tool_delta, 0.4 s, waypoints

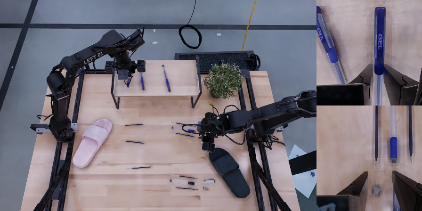R 209 1006 298, -41 91 8, 17 -1 99, 25. L -130 876 548, 8 100 1, -100 8 1, 9. Camera 1051, 1 91 41, 100 -1 0

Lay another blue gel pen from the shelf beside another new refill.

R500500500500500500501 L626418482517500450491
